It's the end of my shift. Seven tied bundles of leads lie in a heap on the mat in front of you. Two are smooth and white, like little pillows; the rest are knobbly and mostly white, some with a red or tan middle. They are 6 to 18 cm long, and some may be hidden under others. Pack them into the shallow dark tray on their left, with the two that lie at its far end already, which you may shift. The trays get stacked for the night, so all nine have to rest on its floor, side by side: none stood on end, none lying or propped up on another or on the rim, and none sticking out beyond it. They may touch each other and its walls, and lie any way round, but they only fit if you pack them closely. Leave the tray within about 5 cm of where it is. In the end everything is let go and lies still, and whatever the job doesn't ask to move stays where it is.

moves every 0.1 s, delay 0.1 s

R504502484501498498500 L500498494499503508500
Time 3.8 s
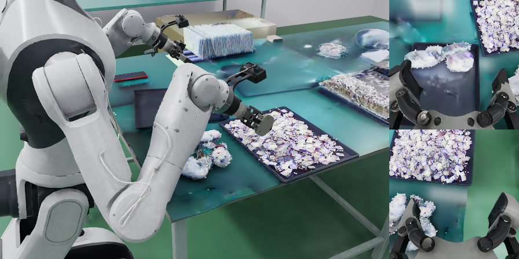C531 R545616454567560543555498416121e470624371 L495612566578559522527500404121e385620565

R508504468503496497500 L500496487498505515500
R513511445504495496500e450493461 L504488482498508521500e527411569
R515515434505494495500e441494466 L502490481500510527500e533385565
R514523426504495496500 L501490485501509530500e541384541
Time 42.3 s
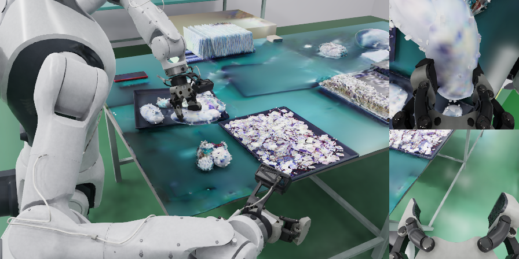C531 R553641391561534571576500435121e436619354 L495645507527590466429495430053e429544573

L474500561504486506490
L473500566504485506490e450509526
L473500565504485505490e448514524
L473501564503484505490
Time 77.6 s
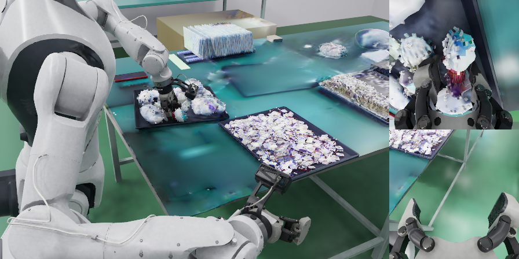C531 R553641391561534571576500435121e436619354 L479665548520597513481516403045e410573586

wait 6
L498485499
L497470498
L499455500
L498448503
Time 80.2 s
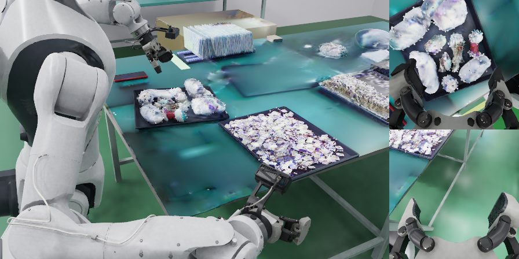C531 R553641391561534571576500435121e436619354 L472622566554584490481501402110e361564583

hold
hold
hold
hold
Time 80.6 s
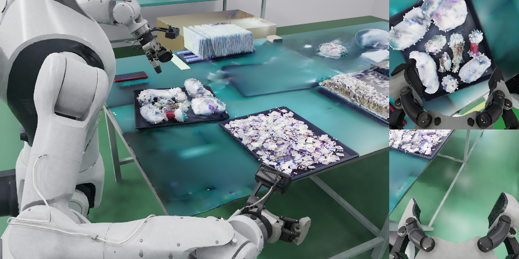C531 R553641391561534571576500435121e436619354 L472622566554584490481501402110e361564583

done
